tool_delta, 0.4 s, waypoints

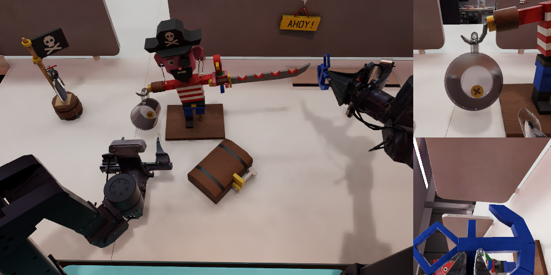R 292 462 472, -57 11 81, 18 98 0, 7. L -174 586 367, -2 7 100, 100 0 2, 86. Camera 690, -1 84 54, 100 1 0

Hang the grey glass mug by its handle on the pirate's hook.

R492494503500500501493 L500500500500499500501
